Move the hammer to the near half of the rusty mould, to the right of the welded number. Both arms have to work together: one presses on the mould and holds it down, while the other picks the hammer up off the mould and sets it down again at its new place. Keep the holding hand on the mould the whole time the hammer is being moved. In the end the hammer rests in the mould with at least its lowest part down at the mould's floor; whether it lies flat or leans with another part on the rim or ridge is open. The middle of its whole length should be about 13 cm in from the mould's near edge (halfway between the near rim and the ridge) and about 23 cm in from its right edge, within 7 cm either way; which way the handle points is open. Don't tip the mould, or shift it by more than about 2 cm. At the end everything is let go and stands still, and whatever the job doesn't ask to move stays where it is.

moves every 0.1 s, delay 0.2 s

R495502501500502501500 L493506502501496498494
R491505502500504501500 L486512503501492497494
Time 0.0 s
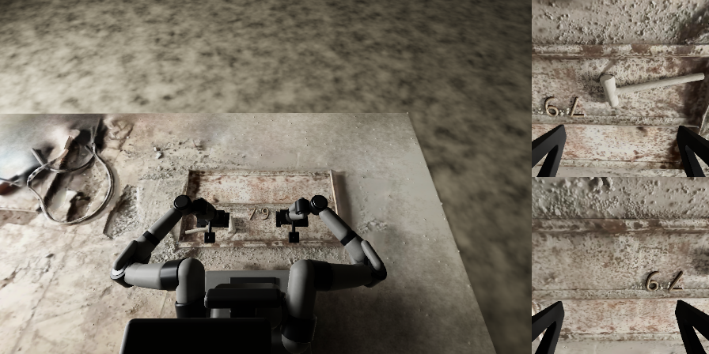C559 R530795361499600503400499498089e589738300 L447796359502600502400502499089e389739296

R480510504500508503500 L473525504502485494480
R471515504500510504500e493504508 L466533505503481491484e486493475
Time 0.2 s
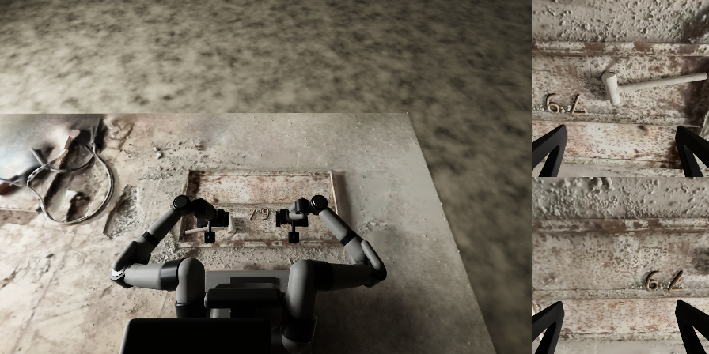C559 R529795362499600503400499500089e589738300 L446797360504600503400505496085e389739295

R461520504500513506493e490508510 L456544504503476490473e486491473
R459517510501515506493 L453547505503474489482
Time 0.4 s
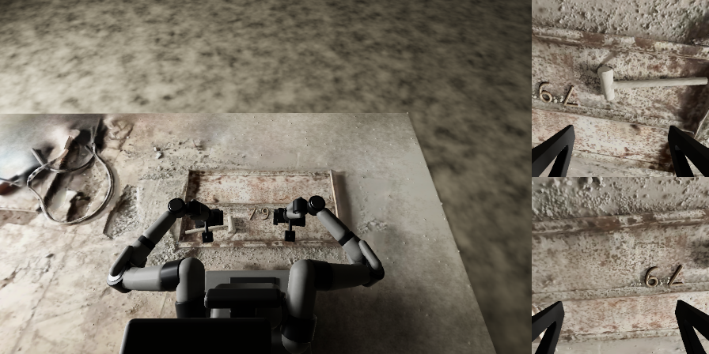C559 R525797363497600503400497506089e588740301 L442801362510599507402511485070e387739291

R456516514502516507492 L450552506503472490471
R452523506500516508500 L455554503503473489482
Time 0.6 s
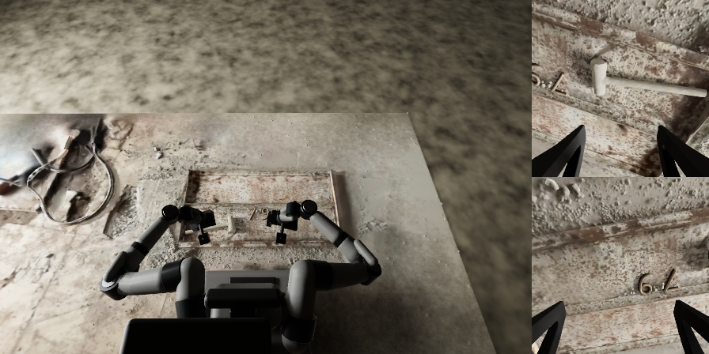C559 R518801363494600503402493516085e586743303 L434809364518598513407521469052e384738286

R452526505499517508494e479526509 L460555503503473488472
R453524508499517508500e477522511 L461556504504473488483
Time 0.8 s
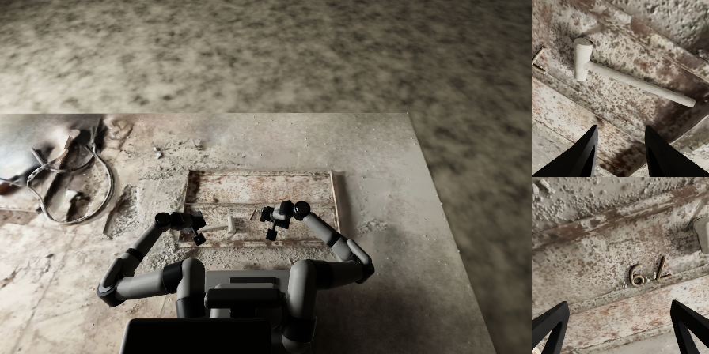C559 R510805367490599506405489528080e582748305 L425819366522595520417530452032e383739282

R455521511501516507494 L467555505504474489482
R454518513502517508500 L477554503504476488492
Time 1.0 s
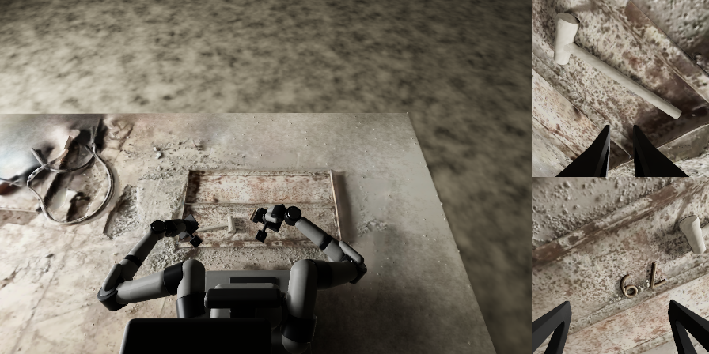C559 R500811366485599505410485540077e578754306 L416829367525593528430537439013e384743279

R451524506500516509494 L485549503504478489500
R452527505499517508500 L488545503504480490500
